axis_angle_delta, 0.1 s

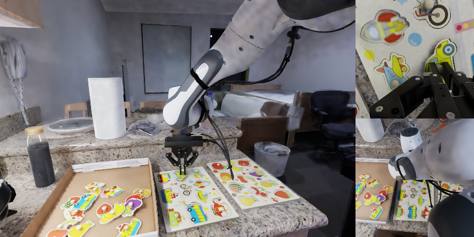R 572 121 28, -2 -2 -100, 44 90 -3, 12. Camera 10 421 413, 87 -43 -25, -44 -90 0

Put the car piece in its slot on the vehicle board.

position: 0.3 0.1 -0.1; rotation: 0.99 -0.02 -0.12 0.4; gripper: 0.0
